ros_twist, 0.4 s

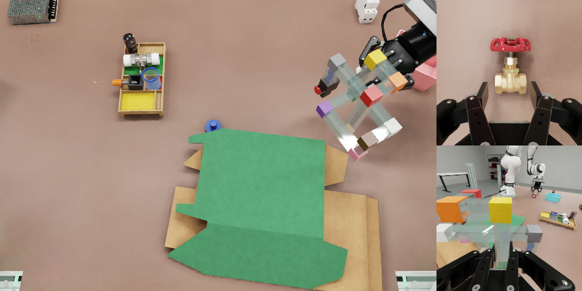R 431 -308 201, -41 80 -44, 89 46 1, 24. L 301 679 31, 3 -42 -91, -100 -7 0, 57. Camera 20 -6 834, 40 -1 -92, -1 -100 1

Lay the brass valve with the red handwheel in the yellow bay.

right_twist: {linear: {x: 0.000, y: 0.000, z: 0.000}, angular: {x: 0.00, y: 0.00, z: 0.00}}
right_gripper: {position: 0.000}
left_twist: {linear: {x: -0.001, y: 0.000, z: -0.001}, angular: {x: 0.01, y: 0.01, z: 0.01}}
left_gripper: {position: 0.001}
